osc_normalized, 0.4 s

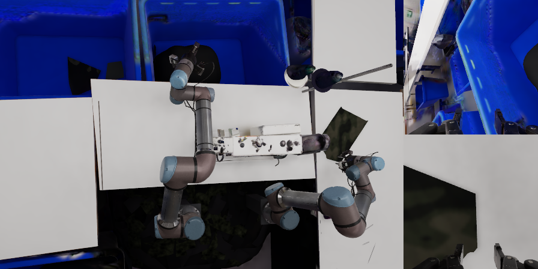R 318 -705 87, 0 0 -100, -95 31 0, 45. L 951 260 221, 72 -38 -58, -51 27 -82, 45. Camera 455 557 1648, 3 -22 -97, -2 -97 22

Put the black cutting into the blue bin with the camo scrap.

[0.000, 0.000, 0.000, 0.000, 0.000, 0.000, -0.02, -0.002, 0.002, 0.004, 0.000, 0.000, 0.000, -0.03]
